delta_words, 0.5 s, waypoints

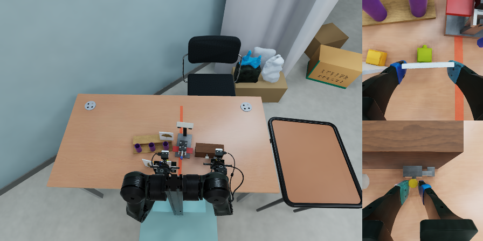R 205 1273 436, 5 82 57, 100 0 -8, 12. L -104 1234 410, 3 82 57, 100 0 -5, 60. Camera 1311, -1 87 50, 100 1 0

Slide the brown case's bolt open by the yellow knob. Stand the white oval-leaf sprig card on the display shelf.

R left 16 up 1 away 3 tipaway 0 close 12 L left 1 up 1 away 1 tipaway 0 close 41
